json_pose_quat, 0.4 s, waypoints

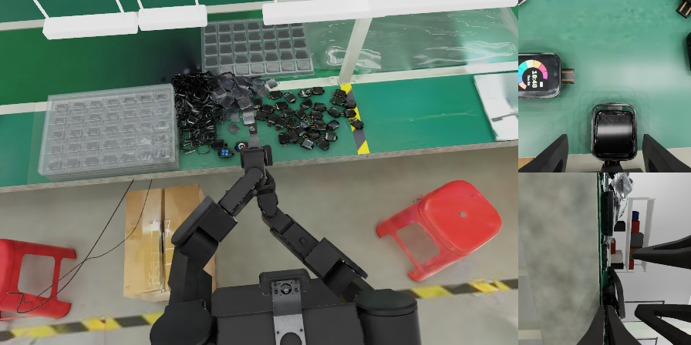R 532 6 3, 100 8 0, 0 -1 100, 2. L 565 15 40, 47 -9 -88, -2 -100 9, 52. Camera 36 41 1165, 38 -2 -92, -9 -100 -2
{"right": {"position": [0.532, 0.006, 0.003], "rotation": [0.477, 0.483, 0.515, 0.523], "gripper": 0.002}, "left": {"position": [0.565, 0.015, 0.040], "rotation": [0.045, 0.969, 0.000, 0.244], "gripper": 0.052}}

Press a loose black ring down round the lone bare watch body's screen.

{"right": {"position": [0.531, 0.006, 0.003], "rotation": [0.479, 0.483, 0.519, 0.519], "gripper": 0.000}, "left": {"position": [0.565, 0.006, 0.036], "rotation": [0.049, 0.969, -0.002, 0.242], "gripper": 0.053}}
